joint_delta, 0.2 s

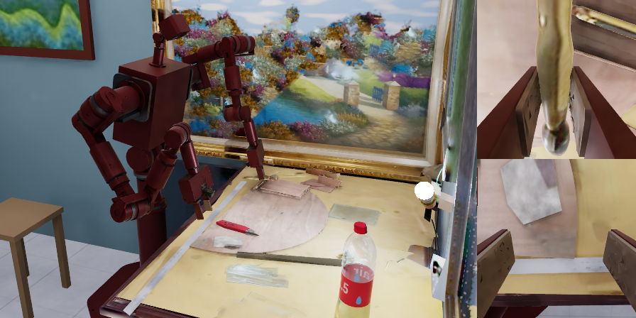R joints 142 -76 -89 -113 20 139 10, 362 -345 133, 24 2 -97, -2 -100 -2, 58. L joints 150 -116 -100 -91 -110 11 76, 406 153 80, 24 4 -97, -16 99 0, 16. Camera 973 -1672 853, -32 88 -34, 94 35 0

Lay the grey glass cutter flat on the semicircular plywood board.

R501496498500497500504501 L556499457547606553453484
